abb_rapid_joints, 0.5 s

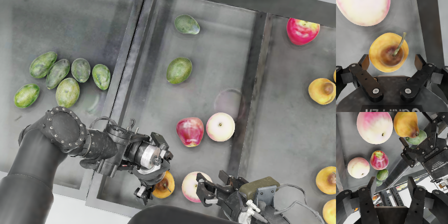R joints 18 -24 19 99 -106 8 -21, 288 -30 183, 46 61 -65, -44 79 43, 61. L joints -58 0 27 -58 -42 23 26, 249 95 47, -8 -16 -98, -98 20 5, 86. Camera 93 17 1297, 27 9 -96, 30 -95 0
T_ROB_R: MoveAbsJ [18.1,-24.2,19.5,98.6,-106.1,8.2,-20.8], vmax, fine, tool0;
T_ROB_R: g_MoveTo 61.1;
T_ROB_L: MoveAbsJ [-58.2,-0.2,26.6,-57.9,-42.2,22.8,26.0], vmax, fine, tool0;
T_ROB_L: g_MoveTo 86.2;

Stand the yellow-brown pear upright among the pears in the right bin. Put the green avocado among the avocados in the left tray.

T_ROB_R: MoveAbsJ [22.1,-21.7,12.9,98.2,-115.1,13.1,-22.7], vmax, fine, tool0;
T_ROB_R: g_MoveTo 59.9;
T_ROB_L: MoveAbsJ [-65.5,12.7,23.1,-74.6,-46.8,31.5,23.3], vmax, fine, tool0;
T_ROB_L: g_MoveTo 87.4;
